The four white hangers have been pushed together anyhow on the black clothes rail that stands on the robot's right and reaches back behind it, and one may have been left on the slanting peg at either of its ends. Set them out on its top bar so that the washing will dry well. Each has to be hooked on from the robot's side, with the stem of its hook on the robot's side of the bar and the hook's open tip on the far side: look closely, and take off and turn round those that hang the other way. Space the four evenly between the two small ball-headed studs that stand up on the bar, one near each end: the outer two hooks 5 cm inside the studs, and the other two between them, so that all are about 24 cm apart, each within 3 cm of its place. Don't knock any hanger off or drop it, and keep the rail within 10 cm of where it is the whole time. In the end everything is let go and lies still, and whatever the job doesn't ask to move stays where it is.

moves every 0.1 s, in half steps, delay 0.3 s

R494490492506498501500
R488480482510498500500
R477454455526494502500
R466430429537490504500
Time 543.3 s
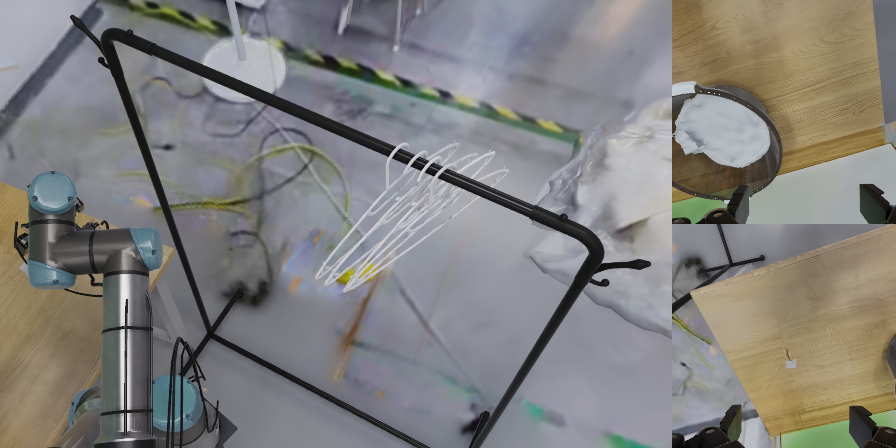C557 R354811447462588528436497423088 L241808313462588529436498423087

R461402396551486507500
R458380367561482512500
R465366345567480517500
R473358328569480521500
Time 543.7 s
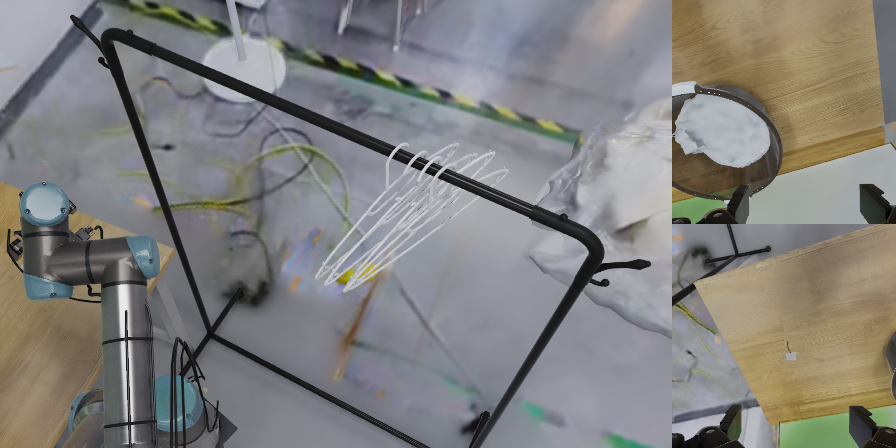C557 R352806442461585535438504422088 L241808313462588529436498423087

R488358318570478525500
R501360311568478529500
R519366306566478533500
R531372303563478537500
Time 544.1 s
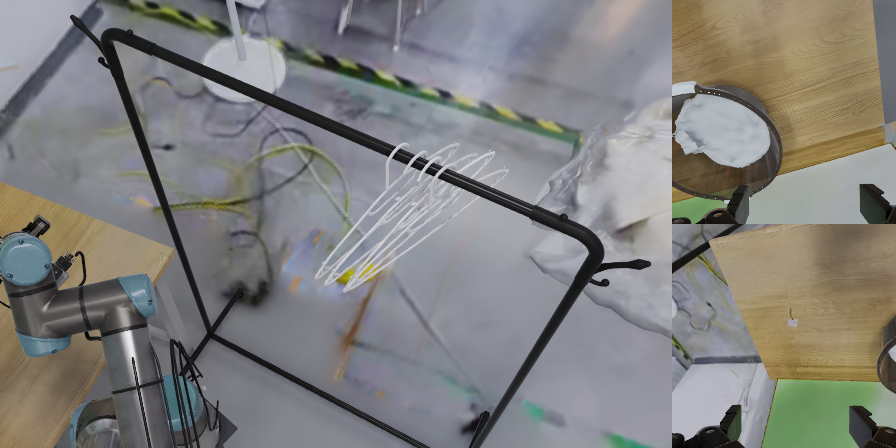C557 R347791425453571553443521420088 L241808313462588529436498423087

R549378301560478539500
R562384302555478542500
R580390304551478543500
R592394308545478545500
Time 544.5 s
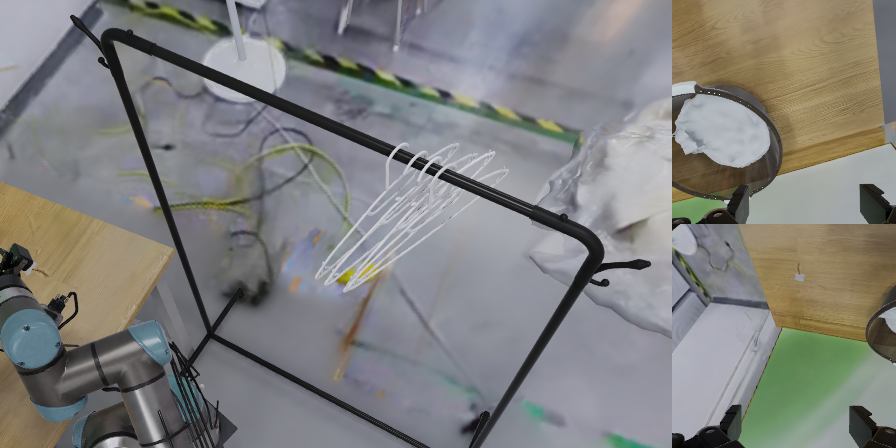C557 R348775402440547564447536423088 L241808313462588529436498423087

R610400312540476545500
R622404316536476546500
R638410325530474548500
R650416333527474547500
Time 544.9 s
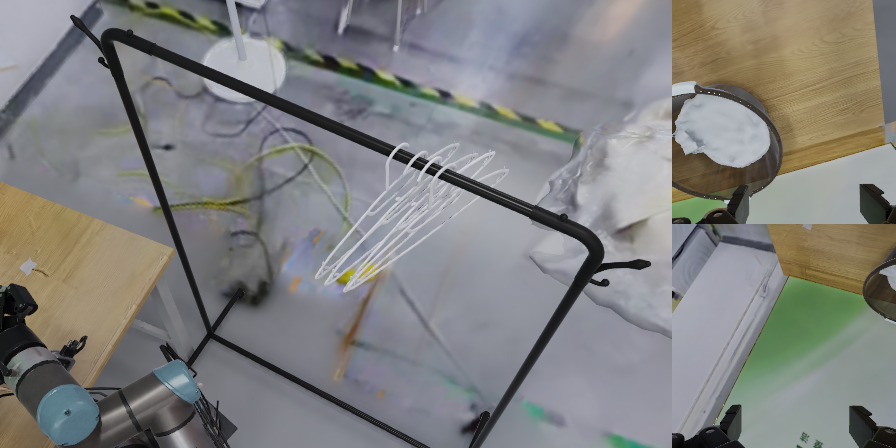C557 R356761379428521566447544427088 L241808313462588529436498423087

R664422343522474548500
R676428353521472549500
R688436364516472549500
R697442374514470549500
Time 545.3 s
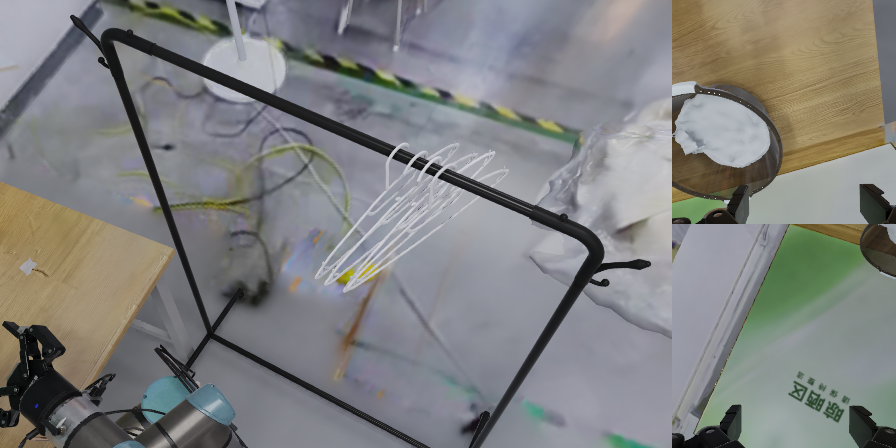C557 R372750358419498559446543428088 L241808313462588529436498423087

R707450389511470548500
R715456401509470549500
R724464417506468549500
R729470428504468548500
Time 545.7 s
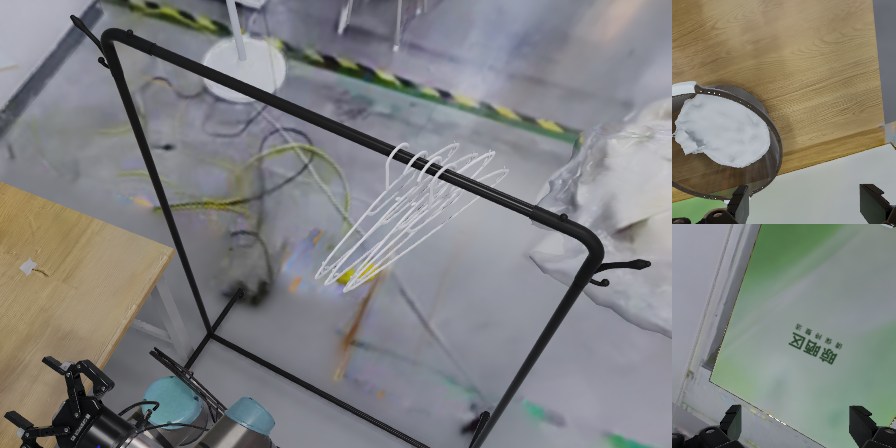C557 R393742341416477549446538425088 L241808313462588529436498423087

R733478444501468548500
R737486458501468548500
R738494474498466547460
R742500486498466547460
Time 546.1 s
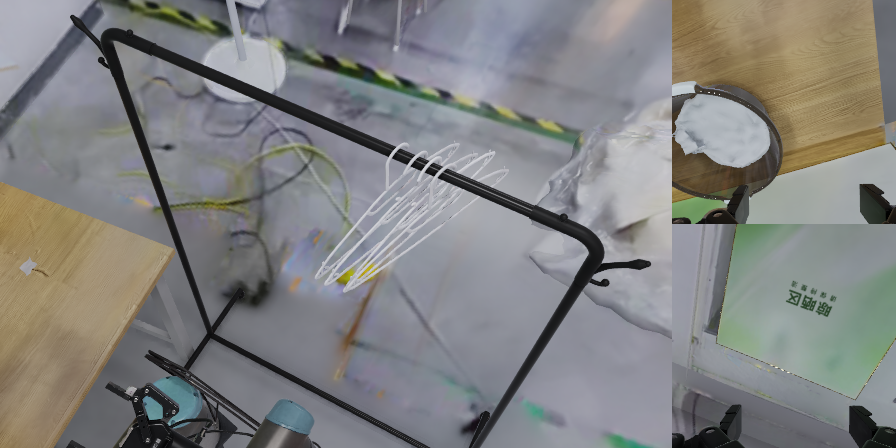C557 R419737330416459537450530419088 L241808313462588529436498423087

R741508504495466547460
R740512516494464545490
R739520532491464544460
R736526546490464543464
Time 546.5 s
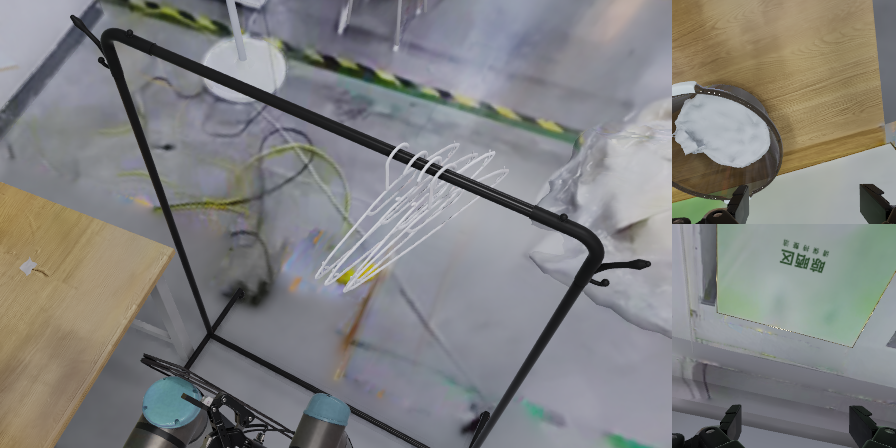C557 R447736325422443526456521412083 L241808313462588529436498423087

R732534561489464541478
R727538571489464541479
R720544586486464541485
R715550596486462541495
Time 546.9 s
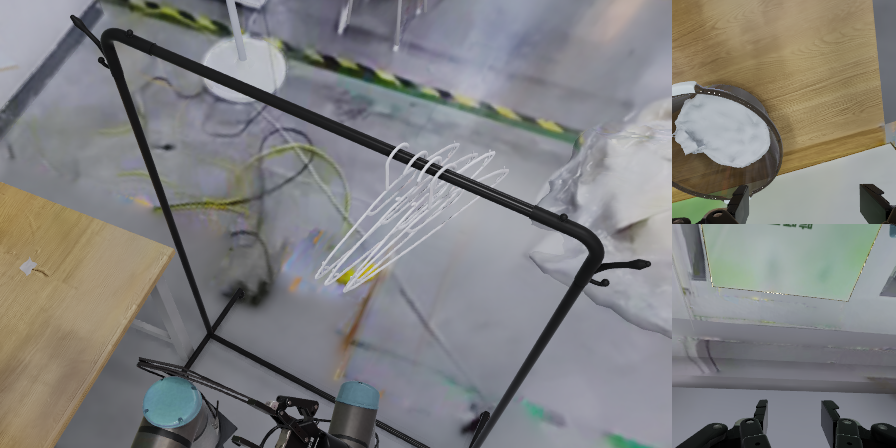C557 R475738328430430517467511406045 L241808313462588529436498423087

R708556611485462539500
R702560620484462537500
R692566631483462536500
R685570638483462536500
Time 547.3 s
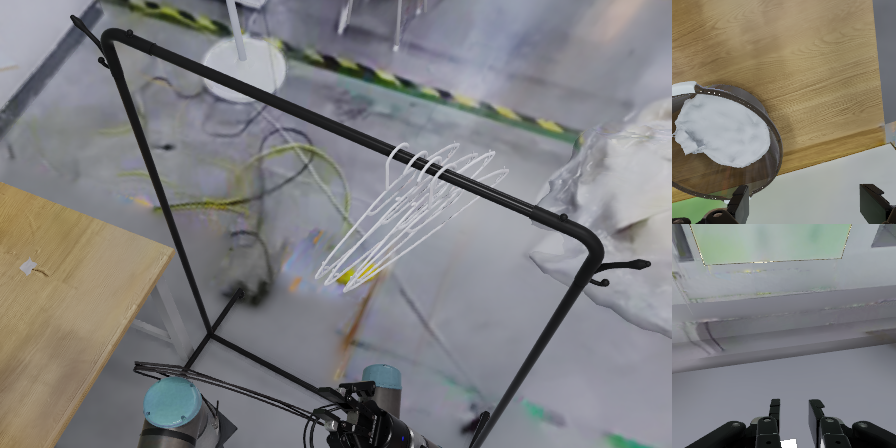C557 R502743337441420511480502402027 L241808313462588529436498423087

R676574649482462534500
R666578656482462534500
R655582665481462532500
R645586672481462532500
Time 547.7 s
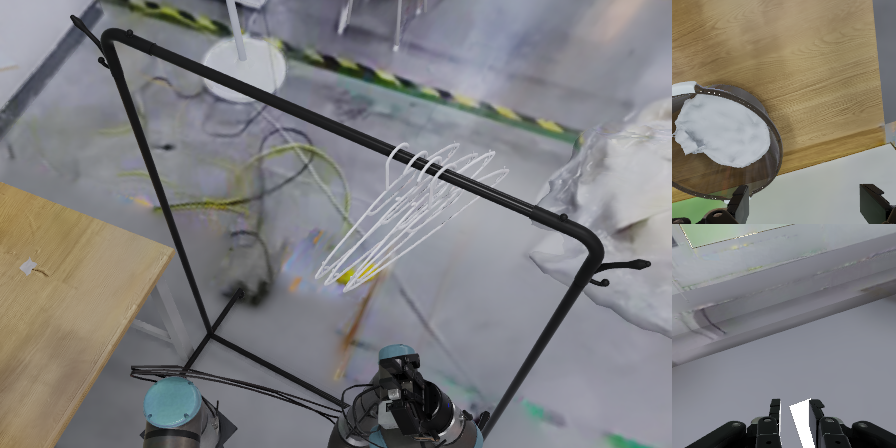C557 R525750352452413508496493400027 L241808313462588529436498423087

R634590680480460531500
R625592686480460531500
R613594692479460529500
R604596697477460527500
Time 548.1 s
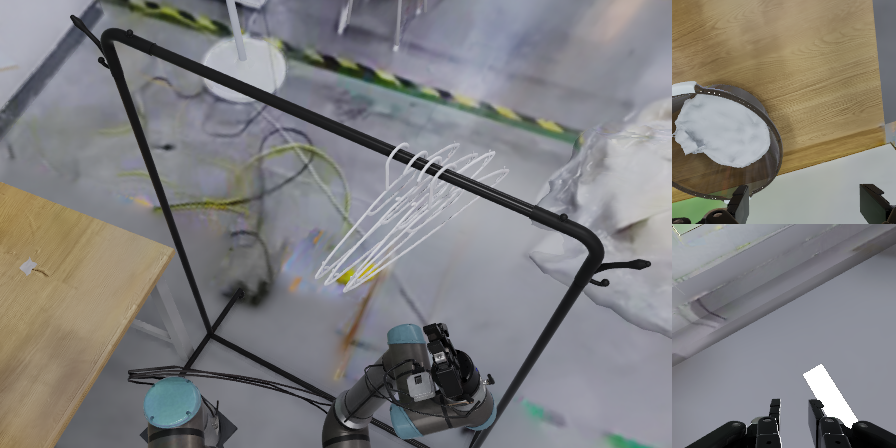C557 R544760371463407508514486402027 L241808313462588529436498423087

R591598702477460527500
R579598707478460525500
R564596710478460525500
R552594713477458523500
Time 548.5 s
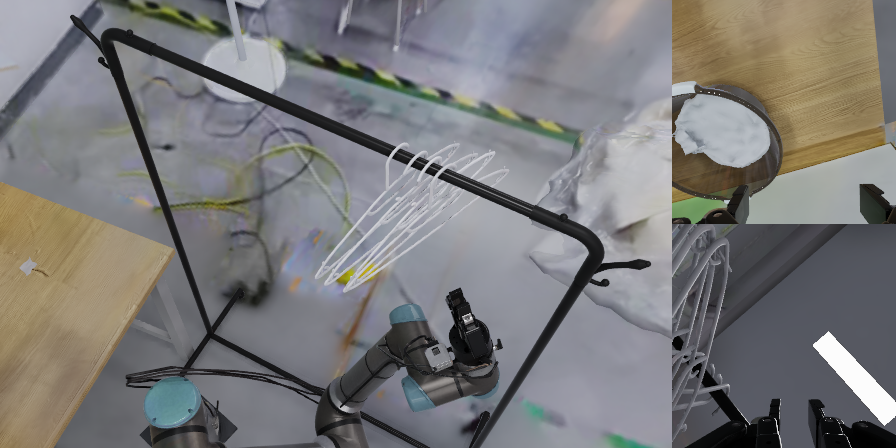C557 R558770393473404511531481407027 L241808313462588529436498423087

R539584698480462521500
R527576682481464518500
R515560644485472513500
R508546613488478511500
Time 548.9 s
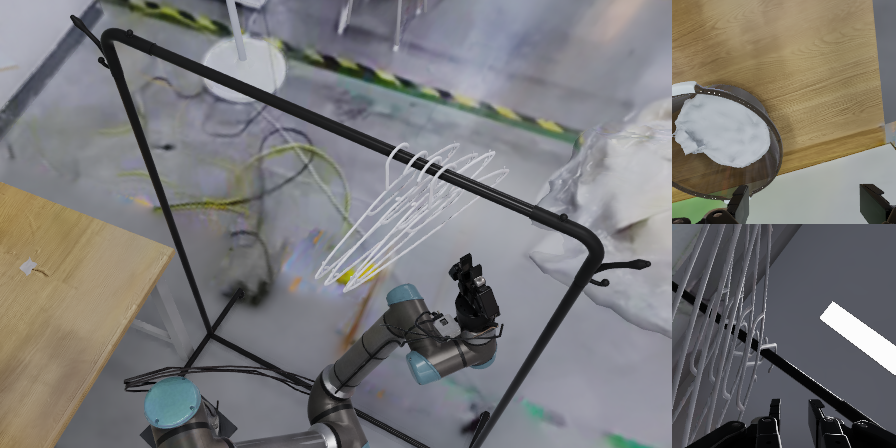C557 R567782418481403516548477416027 L241808313462588529436498423087

R504530574492486506500
R504518545495492503500
R502512525
R502506513
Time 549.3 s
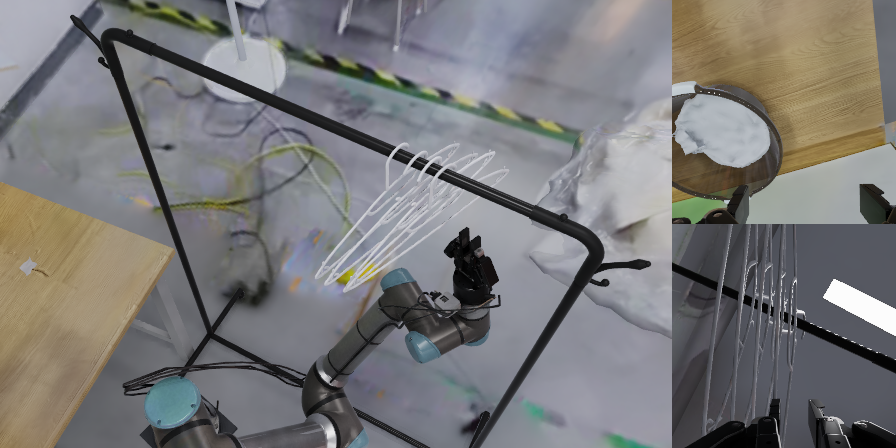C557 R569789436484403520560475424027 L241808313462588529436498423087

R500504507
R501504504
hold
hold
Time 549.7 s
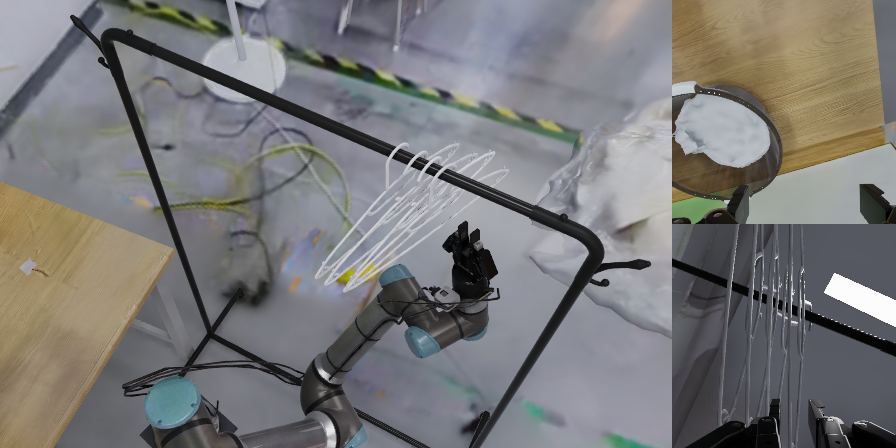C557 R569791440485403521562474426027 L241808313462588529436498423087

hold
hold
hold
hold
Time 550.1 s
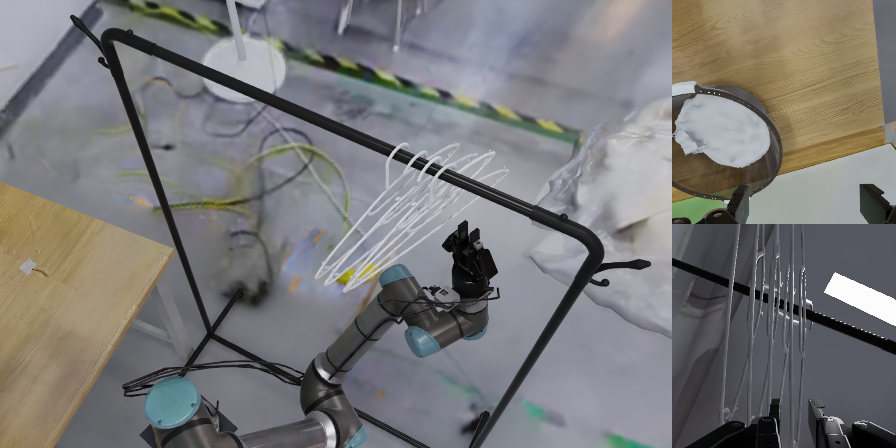C557 R569791441485403521562474426027 L241808313462588529436498423087

R498486501
R498472504
R493442512501500502500
R488414518
R486406519
R485408520
R487422516
R489436512
